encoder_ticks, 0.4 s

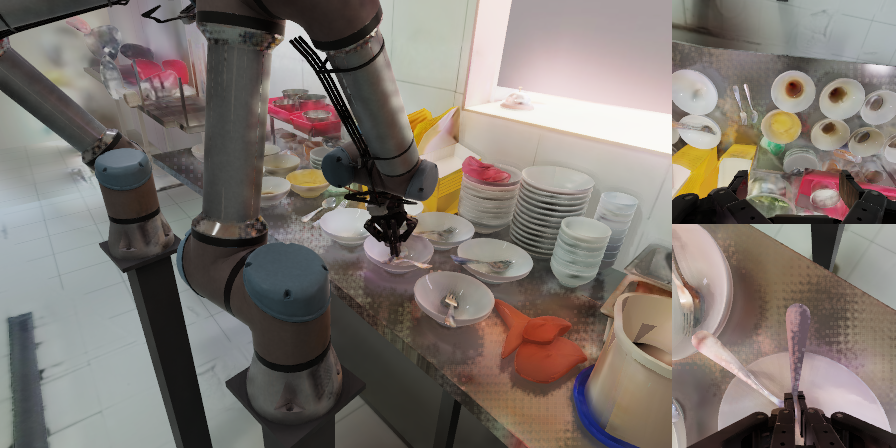R joints 97 -78 133 -150 -100 -19, 425 -167 65, 12 -16 -98, -42 88 -20, 6. L joints 73 -126 112 -103 -82 -16, 379 365 470, 48 0 -88, -3 100 -1, 88. Camera -281 -689 598, 61 63 -47, 72 -70 0
3148,1161,3562,336,905,1834,6,2876,618,3323,872,1116,1862,88

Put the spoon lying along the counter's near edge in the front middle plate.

3147,1164,3564,331,905,1833,25,2876,618,3323,872,1116,1862,88
